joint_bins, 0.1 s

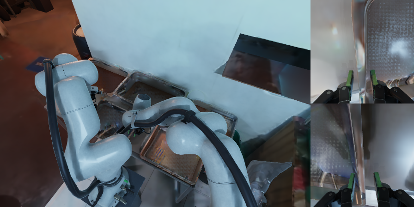R joints 43 56 19 -92 6 145 50, 295 351 45, -28 17 -95, -1 -98 -17, 38. L joints 53 47 1 -104 7 132 52, 303 716 36, -27 -19 -95, 0 -98 19, 35. Camera -90 -27 1066, 53 28 -80, 46 -89 0

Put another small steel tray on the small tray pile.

128 128 128 128 128 128 128 1 128 128 128 128 128 128 128 1
